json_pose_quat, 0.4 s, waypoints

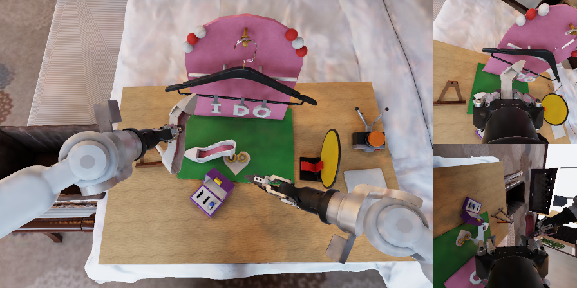R 386 -16 393, 33 78 -53, 0 56 83, 64. L 504 189 385, 61 -31 -73, 9 -88 46, 25. Camera 167 26 1077, 40 8 -91, 14 -99 -2
{"right": {"position": [0.386, -0.016, 0.393], "rotation": [0.148, 0.081, 0.870, 0.463], "gripper": 0.064}, "left": {"position": [0.504, 0.189, 0.385], "rotation": [0.209, 0.921, 0.120, 0.305], "gripper": 0.025}}

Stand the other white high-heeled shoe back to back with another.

{"right": {"gripper": 0.065}, "left": {"position": [0.473, 0.094, 0.372], "rotation": [0.245, 0.920, 0.174, 0.251], "gripper": 0.011}}
